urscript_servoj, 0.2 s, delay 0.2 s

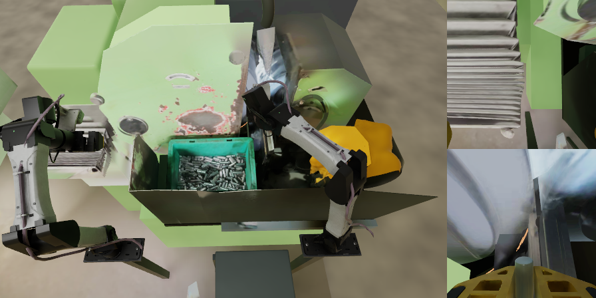R joints 40 108 107 -45 34 26, 439 -151 263, 79 -5 -61, -3 -100 5, 10. L joints 13 77 98 -84 6 11, 274 444 304, 48 0 -88, 1 -100 1, 94. Camera -186 -12 973, 54 0 -84, -2 -100 -1
servoj([0.6972, 1.8883, 1.8683, -0.7920, 0.5885, 0.4608]) # right
rq_move(228) # right
servoj([0.2221, 1.3375, 1.7052, -1.4589, 0.1116, 0.1916]) # left
rq_move(0) # left

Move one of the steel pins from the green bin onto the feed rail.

servoj([0.6884, 1.8862, 1.9082, -0.8017, 0.6326, 0.4645]) # right
rq_move(255) # right
